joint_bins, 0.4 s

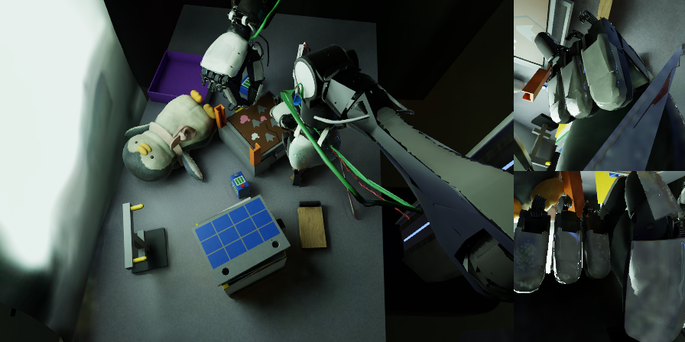R joints -26 -76 100 -74 40 28, 484 -87 93, -56 66 -50, -77 -64 0, 0, tips 42 85 63, 44 60 68, 24 75 5, 38 73 -10, 51 70 -25. L joints 10 -83 69 4 87 -108, 415 -11 123, 71 -46 -53, -34 44 -83, 38, tips 34 -101 76, 36 -37 79, 22 -73 12, 37 -72 -1, 51 -71 -14. Camera 461 380 678, 1 -46 -89, -100 -2 0

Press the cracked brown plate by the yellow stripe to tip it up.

115 123 135 145 133 111 0 128 128 128 128 128 128 128 128 128 128 128 128 128 128 128 128 128 128 128 128 128 93 128 128 128 128 128 128 128 128 128 128 128 128 128 128 128
